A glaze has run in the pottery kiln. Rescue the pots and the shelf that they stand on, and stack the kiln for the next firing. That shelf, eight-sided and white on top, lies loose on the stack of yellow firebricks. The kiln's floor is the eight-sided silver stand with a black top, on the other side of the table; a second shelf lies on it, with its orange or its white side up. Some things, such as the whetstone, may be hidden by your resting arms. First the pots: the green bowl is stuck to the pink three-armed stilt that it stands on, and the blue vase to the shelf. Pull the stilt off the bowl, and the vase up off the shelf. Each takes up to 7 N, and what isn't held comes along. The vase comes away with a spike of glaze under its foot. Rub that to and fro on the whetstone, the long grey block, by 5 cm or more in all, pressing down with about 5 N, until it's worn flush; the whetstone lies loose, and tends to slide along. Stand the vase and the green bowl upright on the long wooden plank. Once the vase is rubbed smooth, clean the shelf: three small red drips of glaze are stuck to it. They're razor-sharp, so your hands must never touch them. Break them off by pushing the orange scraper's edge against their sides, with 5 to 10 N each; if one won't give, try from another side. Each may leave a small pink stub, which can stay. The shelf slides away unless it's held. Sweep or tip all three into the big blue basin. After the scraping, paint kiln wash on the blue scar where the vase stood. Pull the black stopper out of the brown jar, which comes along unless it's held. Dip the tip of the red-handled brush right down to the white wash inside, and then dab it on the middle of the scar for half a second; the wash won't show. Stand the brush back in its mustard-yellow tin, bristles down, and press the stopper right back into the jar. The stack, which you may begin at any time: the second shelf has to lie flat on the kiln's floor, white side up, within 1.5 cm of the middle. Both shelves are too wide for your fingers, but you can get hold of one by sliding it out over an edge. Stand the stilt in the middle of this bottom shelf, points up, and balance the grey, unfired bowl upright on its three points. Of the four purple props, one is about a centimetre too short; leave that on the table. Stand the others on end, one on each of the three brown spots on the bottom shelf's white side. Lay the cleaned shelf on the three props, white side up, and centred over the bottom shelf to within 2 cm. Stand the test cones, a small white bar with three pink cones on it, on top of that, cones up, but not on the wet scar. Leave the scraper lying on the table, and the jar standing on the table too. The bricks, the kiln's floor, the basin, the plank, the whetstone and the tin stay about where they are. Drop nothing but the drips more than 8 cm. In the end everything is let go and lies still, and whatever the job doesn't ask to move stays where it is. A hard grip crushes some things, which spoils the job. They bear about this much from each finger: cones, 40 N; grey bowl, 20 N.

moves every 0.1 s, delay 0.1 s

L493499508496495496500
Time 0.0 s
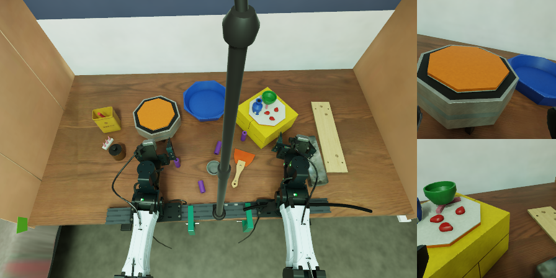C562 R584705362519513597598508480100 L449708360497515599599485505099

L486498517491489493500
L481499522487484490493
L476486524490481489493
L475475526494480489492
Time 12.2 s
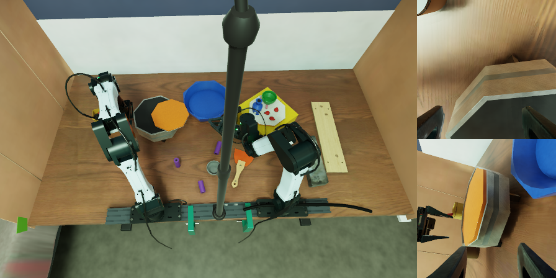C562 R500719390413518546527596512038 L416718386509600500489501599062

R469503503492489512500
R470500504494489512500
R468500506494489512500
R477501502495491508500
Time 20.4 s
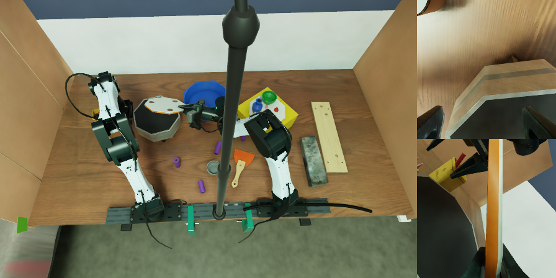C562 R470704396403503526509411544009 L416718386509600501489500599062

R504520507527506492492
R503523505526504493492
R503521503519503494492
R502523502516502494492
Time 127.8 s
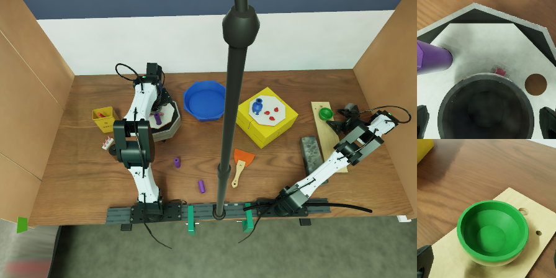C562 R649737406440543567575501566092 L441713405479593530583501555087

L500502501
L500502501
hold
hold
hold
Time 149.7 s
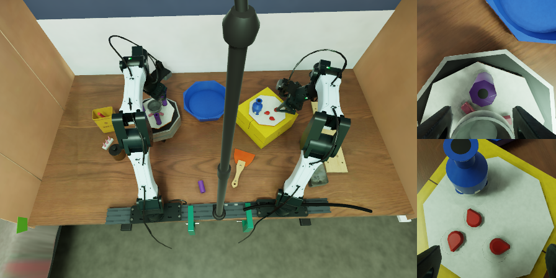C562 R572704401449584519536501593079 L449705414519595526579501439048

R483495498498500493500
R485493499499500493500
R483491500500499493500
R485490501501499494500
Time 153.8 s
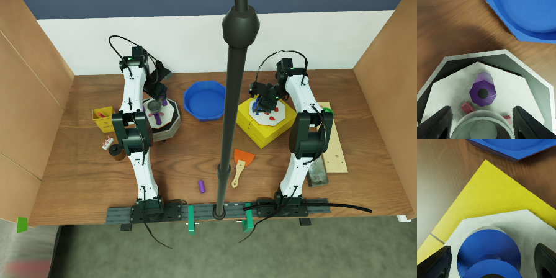C562 R554711404459590514532500595062 L449705414519595526579501439048

R500512496
R500510497
R500507499
R500505500
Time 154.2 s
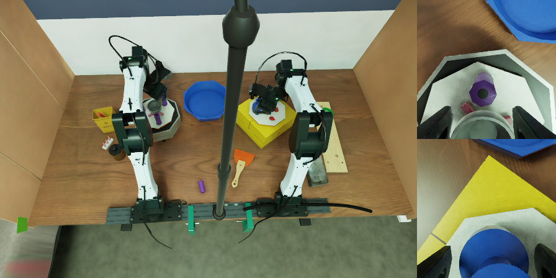C562 R554713403459590513532501595062 L449705414519595526579501439048

R500504500
R500504500
R500504500
R500502500
hold
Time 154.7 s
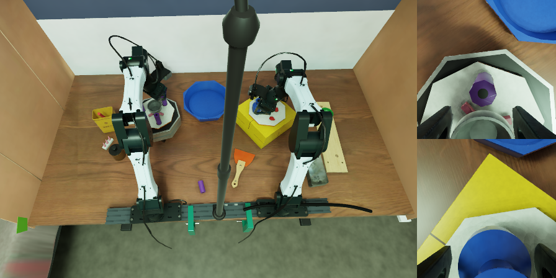C562 R554714403459590512532502595062 L449705414519595526579501439048

hold
hold
R500500500500500500466
R500500500500500500466
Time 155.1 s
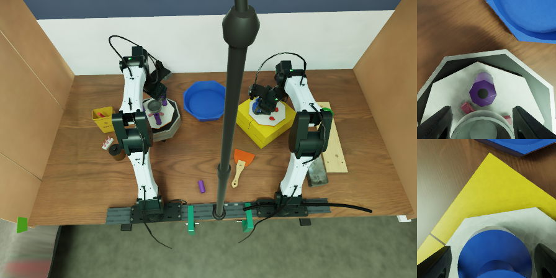C562 R554714403459590512532502595045 L449705414519595526579501439048

R500500500500500500484
R500500500500500500485
R500500500500500500485
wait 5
R495498497 L513495494499497494500
R490496494501500500490 L525489488499494488500
R488495494 L528487486499494487500
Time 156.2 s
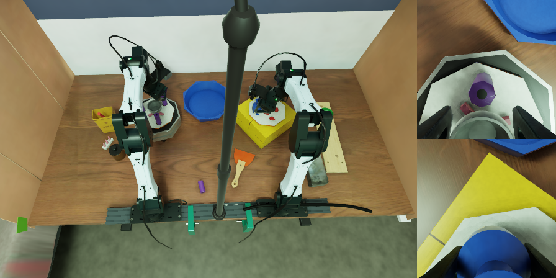C562 R554714403459590513533502594044 L450706412522595524581496441048

R484495492 L534476484502492483500
R482495491 L541466484505490481500
R481495489 L547465480505488478500
R481495489 L550469478503487476500
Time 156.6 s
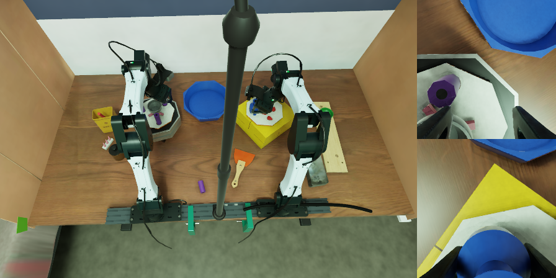C562 R549714402459590513532501595044 L459702408534590528585483450048

R481495489 L551477475501486475500
R482496490 L550483474500486474500
R487496491 L536487479498490481500
R487497491 L535489478497490481495
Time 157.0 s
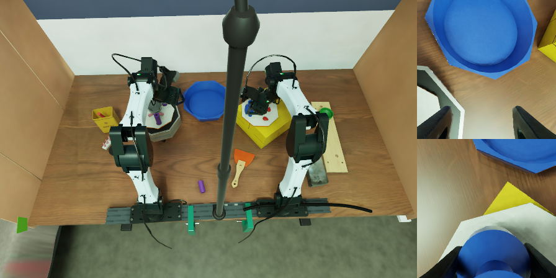C562 R544714400459590513532501595044 L472699402549580535585465462048

R487498491 L538492479500489480495
R483499491499500501490 L545496473499487477500
R482500490 L546496470497486476500
R486500491 L531496477495490482500
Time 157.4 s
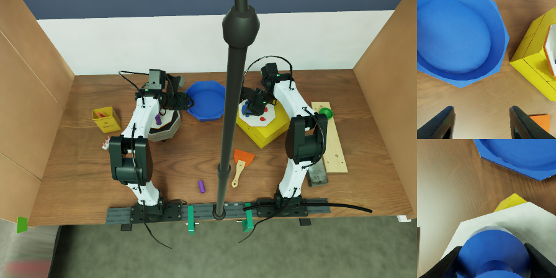C562 R540714400459590514533501595044 L486700397559566545580448471043

R491500492 L529500478494489482500
R495500493 L532503480497488481500
R496500493 L526502480497491485500
R496500493 L525505480495489485500
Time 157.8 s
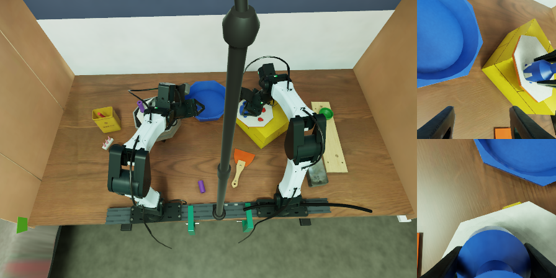C562 R540714399459590514533501594044 L495702392566557548573435477043

R497500494 L527506484498486483500
R498500495 L533512479496485480495
R499500497 L531518479493483479495
R500500498 L517513487493485486500
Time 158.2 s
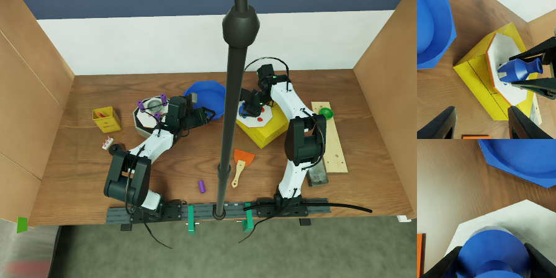C562 R539714398459590513532501595044 L506705386572541556560422481039

L514517491492484487500
L517519494495483487500
L517523492494486489500
L517529490492484488500
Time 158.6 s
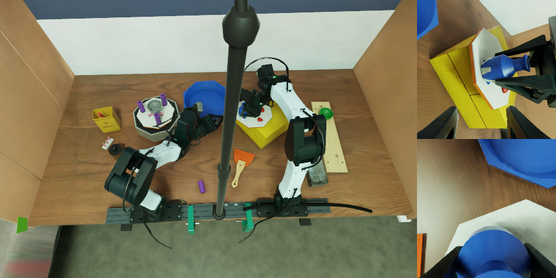C562 R539714398459590513532501595044 L514710382572534561549413490039

L521522492496482484500
L526522490497480482500
L524526491495479481500
L509519498495481488500
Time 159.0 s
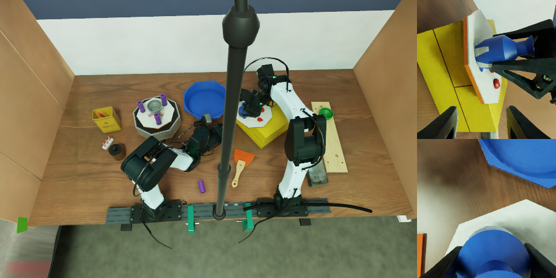C562 R538714398459590513532501595044 L527714378570518569531405494039

L507512502495482488500
L509501504499483487500
L516500502501485486500
L511495505501488489500
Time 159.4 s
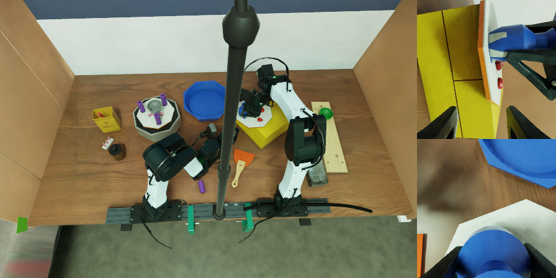C562 R538714398459590513532501595044 L532720376563514576521402501039

L509493506501489490500
L508491505502489490500
L511493503502491490500
L509495502502492492500
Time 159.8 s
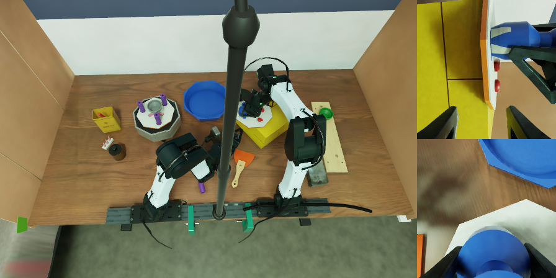C562 R538714398459590513532501595044 L535721376559509581512401502039

L507494502502492492500
L508494501502492492500
L508494501501493492500
L507494501501493493500
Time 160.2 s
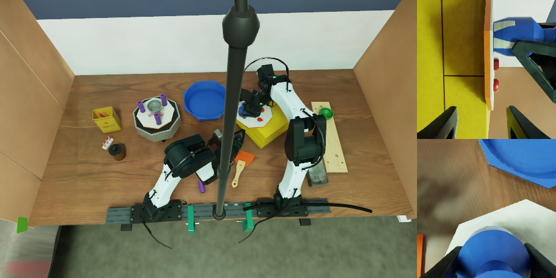C562 R538714398459590513532501595044 L538722376555505583507400502039

L504493502502494495500
L502492502502496496500
L501492502502497497500
L502491501502497497500
